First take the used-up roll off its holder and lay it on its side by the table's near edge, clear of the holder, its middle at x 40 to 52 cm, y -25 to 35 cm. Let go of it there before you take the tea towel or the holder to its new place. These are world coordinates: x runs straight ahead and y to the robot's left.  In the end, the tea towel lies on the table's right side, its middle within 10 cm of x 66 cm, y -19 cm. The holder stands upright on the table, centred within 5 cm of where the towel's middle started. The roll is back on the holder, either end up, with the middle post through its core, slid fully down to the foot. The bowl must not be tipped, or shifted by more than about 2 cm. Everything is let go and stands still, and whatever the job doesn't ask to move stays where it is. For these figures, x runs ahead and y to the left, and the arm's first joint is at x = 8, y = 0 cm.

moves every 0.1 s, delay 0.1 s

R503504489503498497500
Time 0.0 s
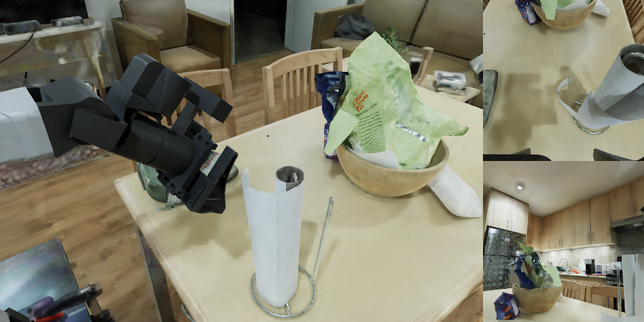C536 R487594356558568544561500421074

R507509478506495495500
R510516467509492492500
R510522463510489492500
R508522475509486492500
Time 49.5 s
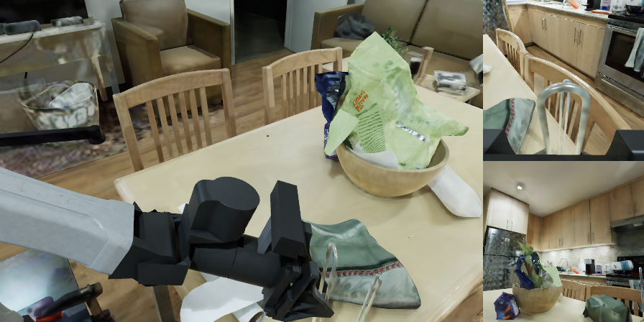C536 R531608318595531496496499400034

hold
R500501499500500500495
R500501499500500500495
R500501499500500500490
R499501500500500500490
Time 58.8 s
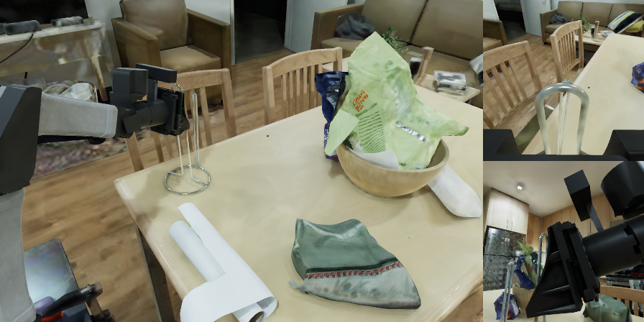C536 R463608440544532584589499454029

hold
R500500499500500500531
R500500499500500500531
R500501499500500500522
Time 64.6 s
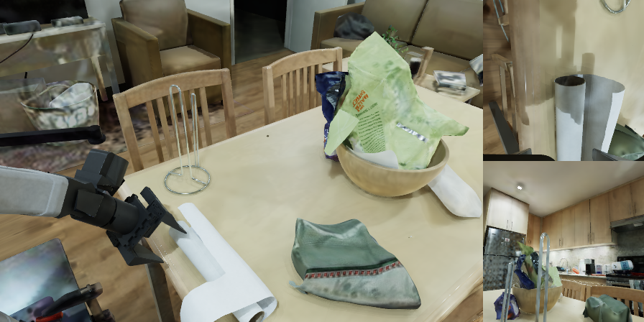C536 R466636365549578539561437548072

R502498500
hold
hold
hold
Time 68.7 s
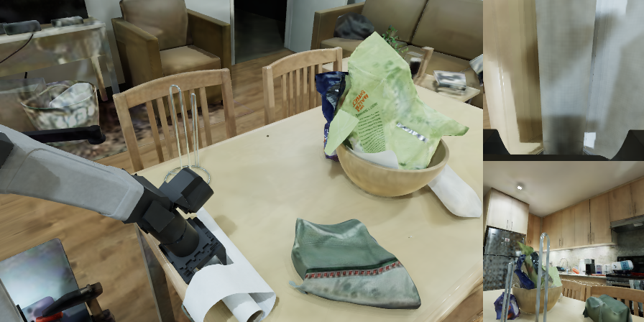C536 R488646353532592525572460557040

R500500500500500500492
R500500500500500500492
hold
hold
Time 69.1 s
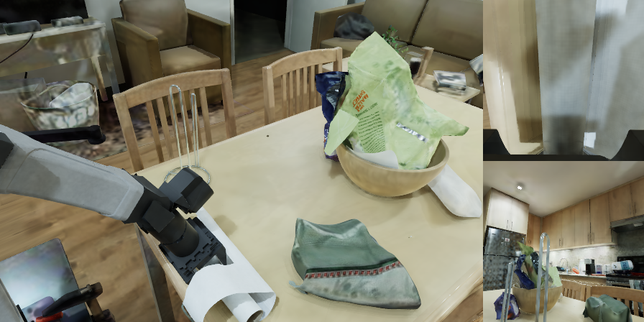C536 R488646353532592525572460557040

hold
R500488500
R500476500
R499459504502501501490
R499444510506501500490
R495434522514503502490
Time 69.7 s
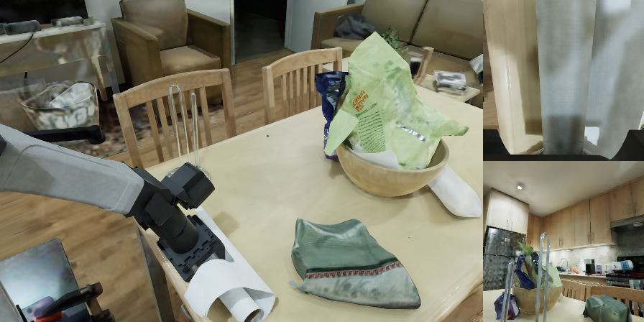C536 R488642353529593523573463558040

R489435529519505506490
R483440534522506510490
R478444537523506513490
R475445537524507514490
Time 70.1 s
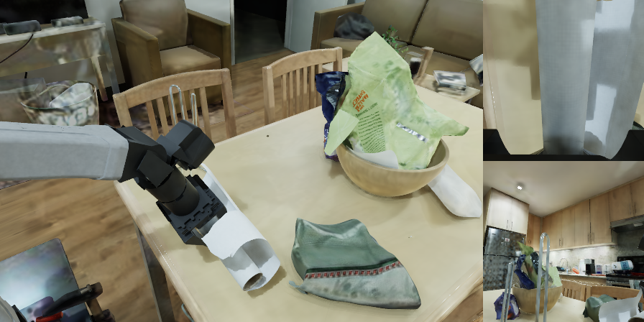C536 R488624363527589538576456548040

R475443538525507514490
R476440538525507514490
R477438538526507514490
R478437537526507514490
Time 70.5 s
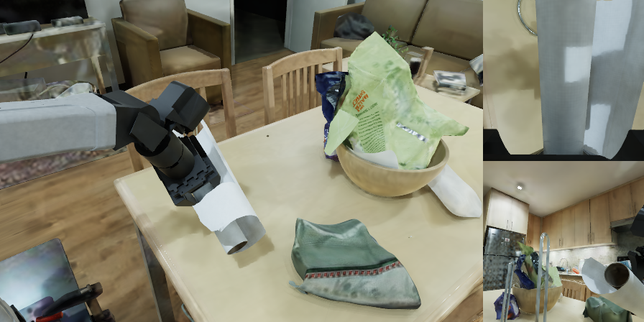C536 R483609375519581555584457534040

R478438536526507514490
R478438535526507514490
R479437534527507514490
R482434535528507513490
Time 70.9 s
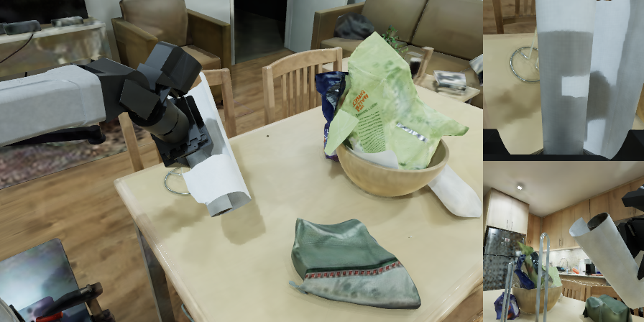C536 R478595385514569571591462519040

R485430536530508512490
R487424537531508510490
R487422537532507510490
R488420535533507510490
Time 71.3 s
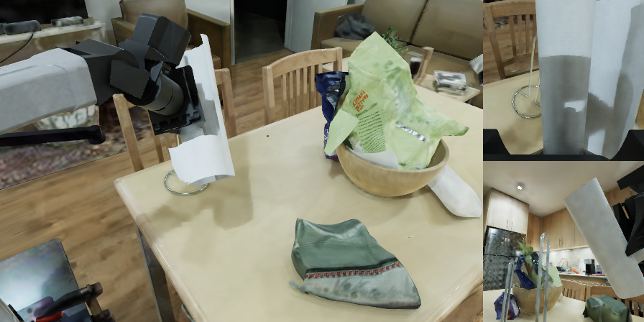C536 R474582395512555583596472505040

R489419533533507510490
R489419532533507510490
R491432523526505506490
R491431523527505506490
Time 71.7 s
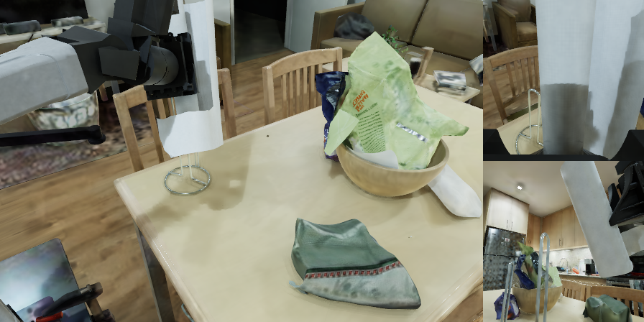C536 R471567405513535593598483492040

R489433530527506507490
R487431540529508508490
R486439547526507506490
R489452548521507505490
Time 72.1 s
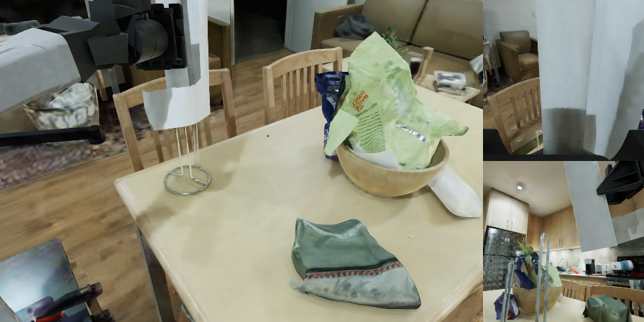C536 R466554414513517598599492488040

R495465541516508505490
R498474534513508504490
R499477527511507502490
R500477522510506501490
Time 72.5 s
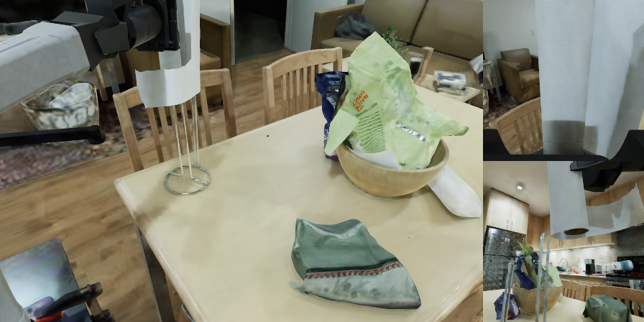C536 R462550428515510598599498485040

R500476519510505500490
R500476515509505500490
R501477511509504499490
R501478510508504499490
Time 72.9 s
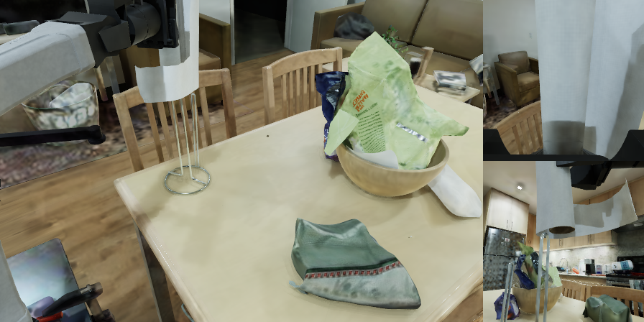C536 R461550433516508598599499484040

R501479510508504500490
R500479511508503500490
R499481511508503500490
R499482511507503500490
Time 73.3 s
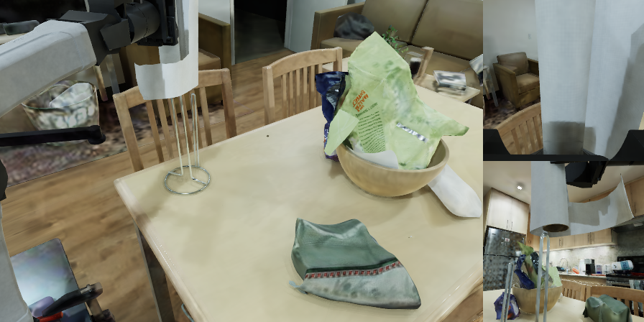C536 R460550436517507598599499483040

R500481508507503500490
R501479505507503500490
R502480502507503500490
R502480502507503500490
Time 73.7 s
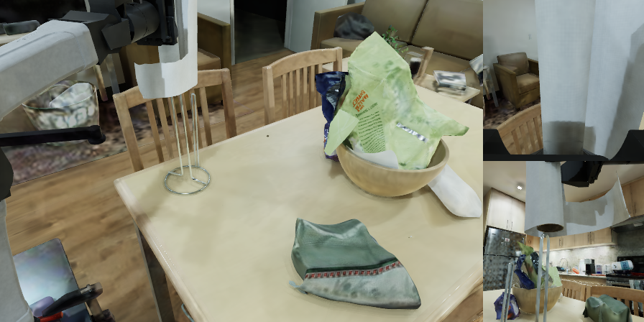C536 R460550438517507598599499483040

R502481502507503500490
R502481502507503500490
R501483502506502500490
R501486502505501499490
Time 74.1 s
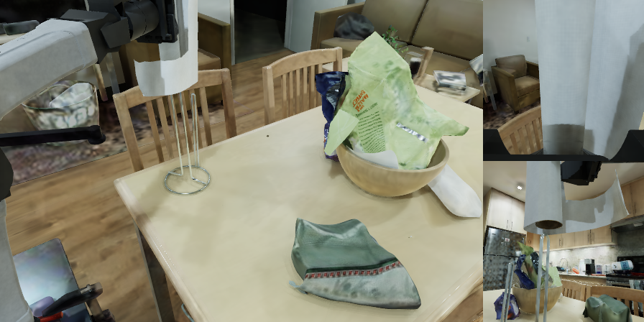C536 R460548438519505598598499481040

R501492501503501500490
R501499501
R500503501
R499504501
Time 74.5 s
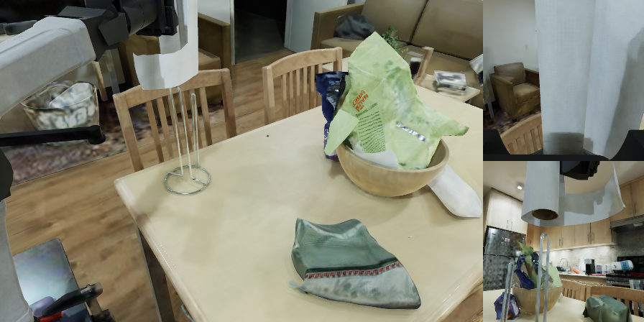C536 R460544438520500598598500480040

R499504501
R500503500
R500502499
R500502499
R500502499
R500502499
R500502499
R500508500
R500514500
R500520500
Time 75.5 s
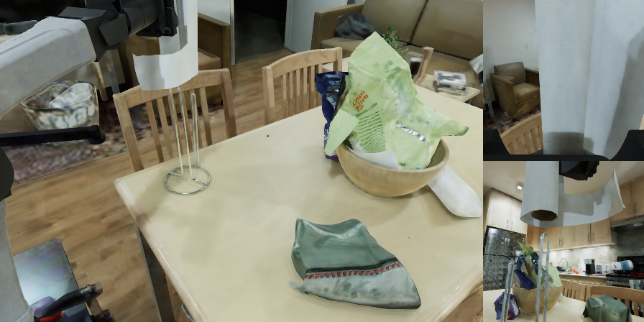C536 R460545439520500598598500480040

R500525499
R499521497
R499513496503499498490
R499512495505499498490
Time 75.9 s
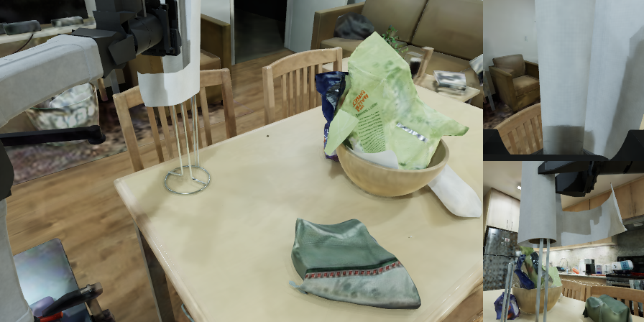C536 R461557440520506598598501480040

R498513493506500497490
R499518492506500497490
R499520492506500497490
R499512493507500497490
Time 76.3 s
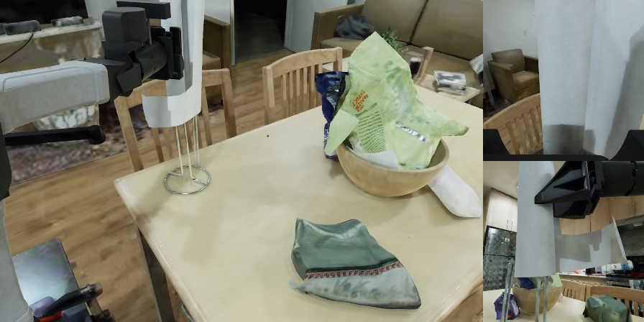C536 R461570440520508598598501480040

R499511493508500497490
R499511494509500496490
R499512494508499497490
R500519495506499497490
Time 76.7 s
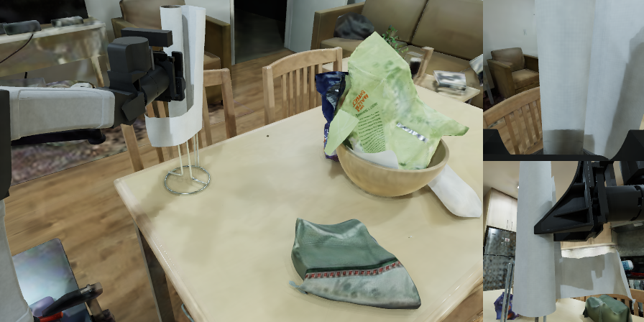C536 R461581439520507598598501480040

R500523497506500497490
R501525498505500498490
R502536499503500498490
R502543500
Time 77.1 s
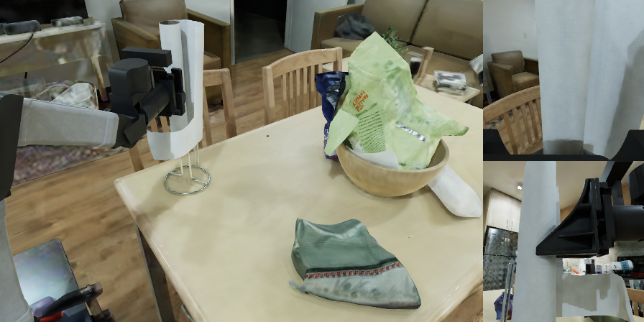C536 R460589439520503598598500480040

R502541499
R502541499
R502537499503500499490
R502533498503500498490
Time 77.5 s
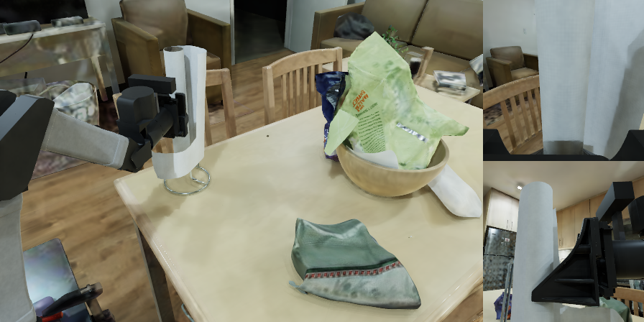C536 R461603439520504598598500480040

R502522497503500498490
R501518497503500499490
R501515497503500498490
R501518497
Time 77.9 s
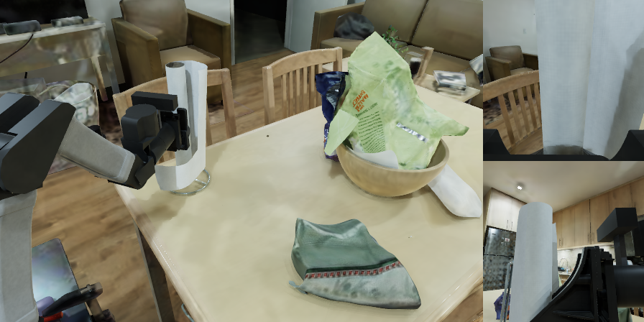C536 R461610439520502598598500480040

R501521496
R501519496
R501516496
R501514496
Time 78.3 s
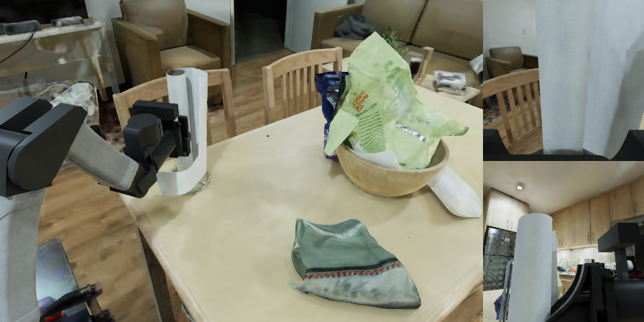C536 R461615439521501598598500479040

R501514495
R500516495
R500516495
R500513495
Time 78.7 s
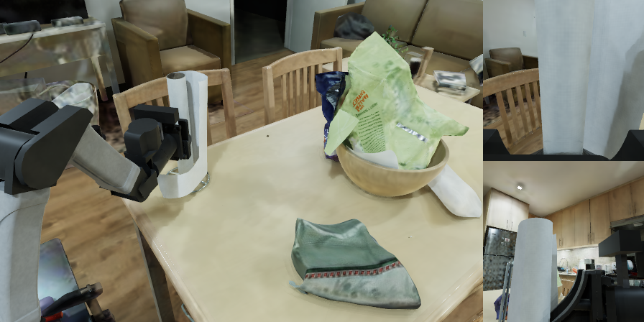C536 R461617440521500598598499479040

R500510495
R501508495
R501508495
R500508496
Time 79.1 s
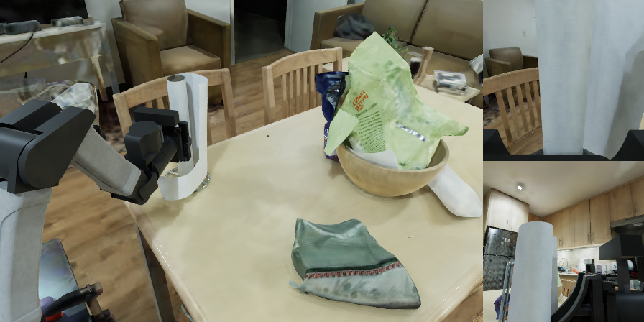C536 R461618439521500598598499479039

R499506497
R499502499
hold
hold
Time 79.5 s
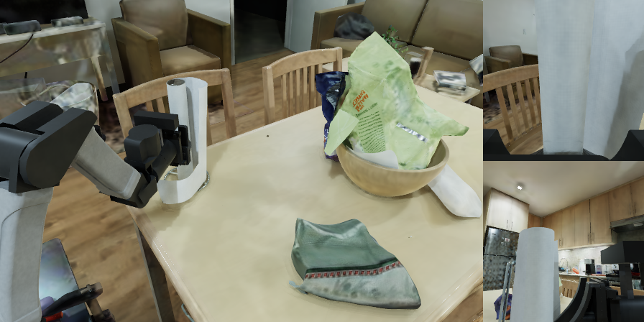C536 R461620438521501598598499479039

hold
R499499500500499500515
R500499500500499500515
R500499500500499500512
hold
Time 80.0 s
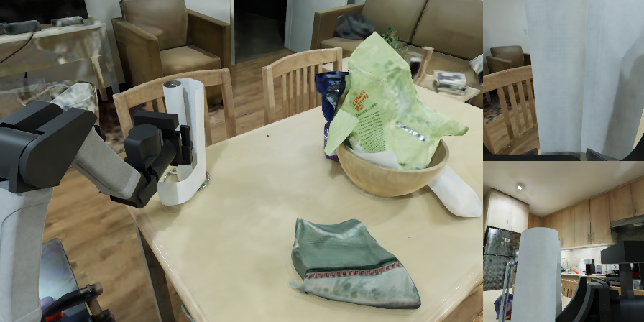C536 R460620439520501598598499480055

hold
hold
hold
R499500488
R497500476
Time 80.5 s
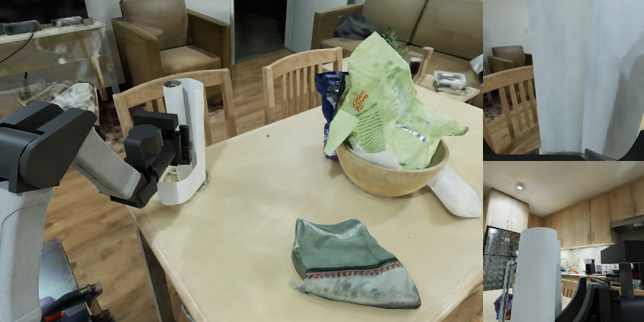C536 R460620438519501598598499481053

R495498463
R494485458501501499500
R497470471505500498500
R497462472505500497500
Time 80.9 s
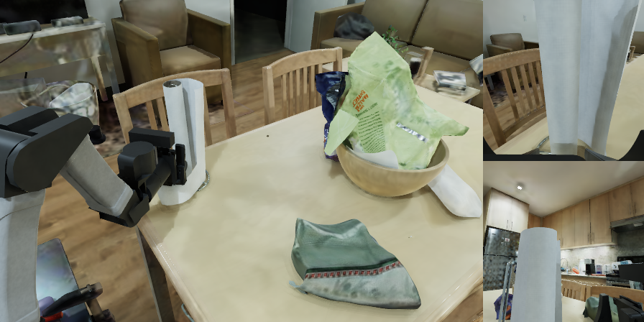C536 R457628426519509598598501480053

R496465469502500498500
R494474462498500499500
R494481463495500500505
R494490467492500501505
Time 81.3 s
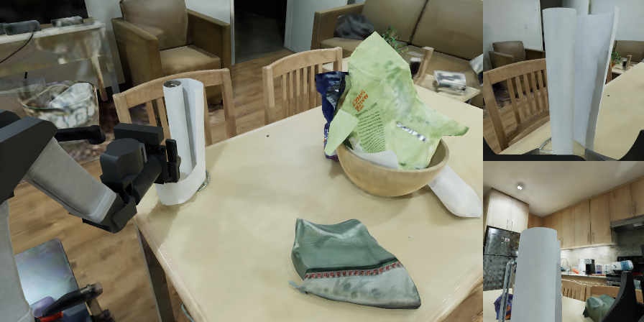C536 R456617417520504598598499480054

R495500471490500502500
R495505474489500503500
R495508477490500503500
R496509481491500503500
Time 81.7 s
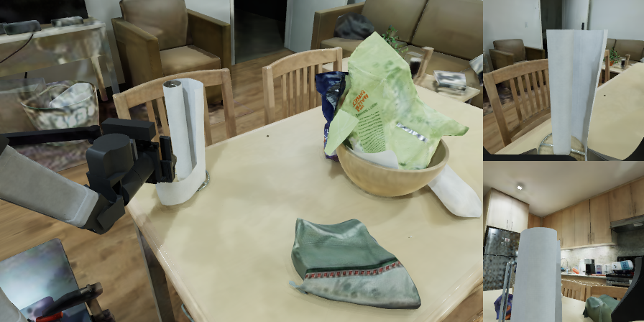C536 R455612410520508598598499480058

R496508483492500502500
R497506485493500502500
R497505485493500502500
R497503485494500501500
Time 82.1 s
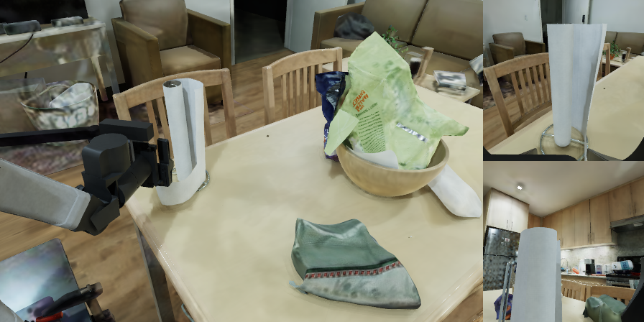C536 R454613406519512597598499480058

R497503484494500501500
R497504486495500501500
R497505489495500502500
R498506492495500502500
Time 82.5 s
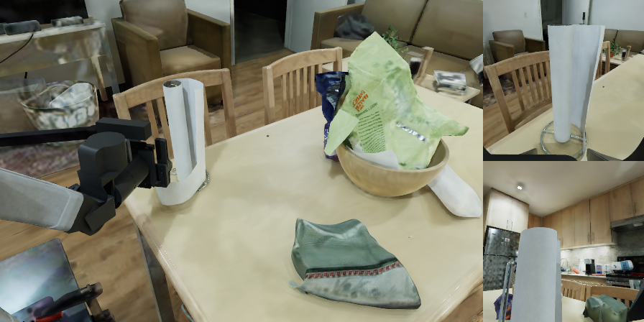C536 R453611404519514597598499481058

R498506493496500501500
R498504493497500501500
R499502494
R499502495
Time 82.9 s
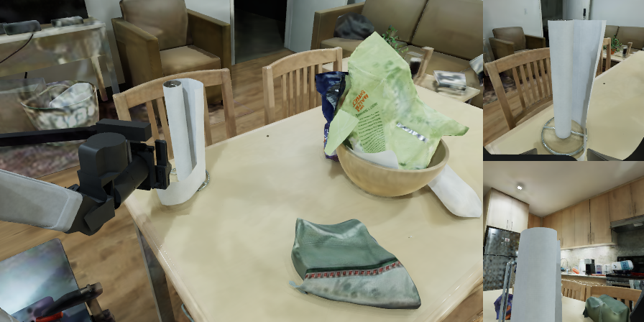C536 R453612403519516597598499481058

R499502497
R499503498
R500502499
R500501499
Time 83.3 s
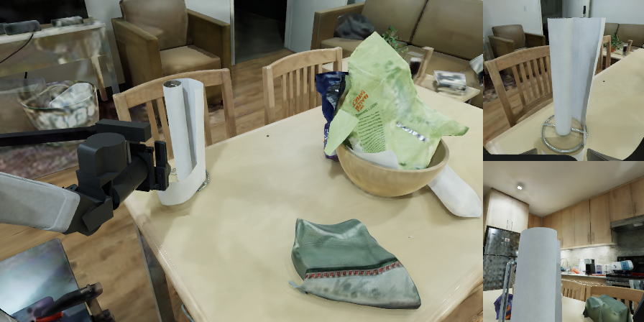C536 R453613402519518597598500481058

hold
hold
hold
R500498501
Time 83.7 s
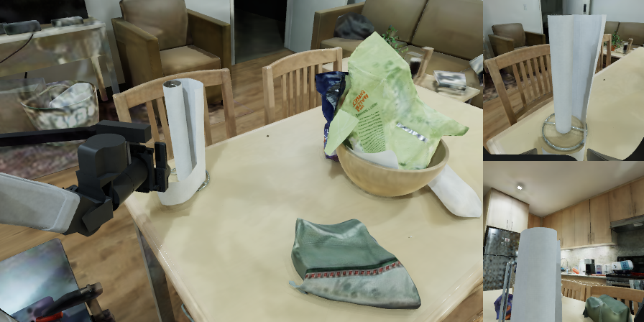C536 R453613401519519596598500481058

hold
hold
R500498501
hold
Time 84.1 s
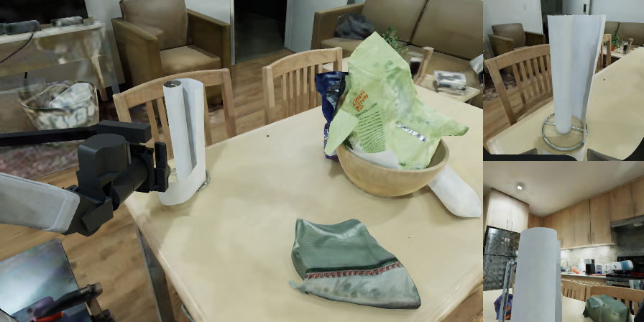C536 R453613401519519596598500481058

hold
hold
hold
hold
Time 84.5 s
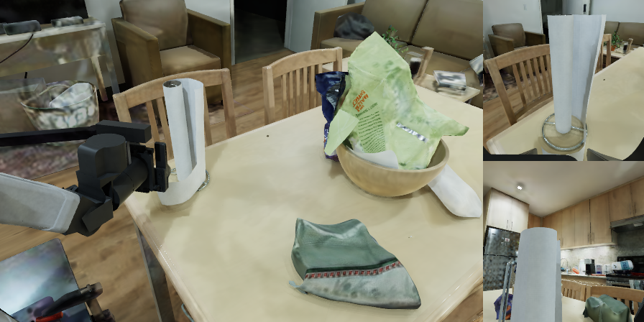C536 R453613401519519596598500481058

done
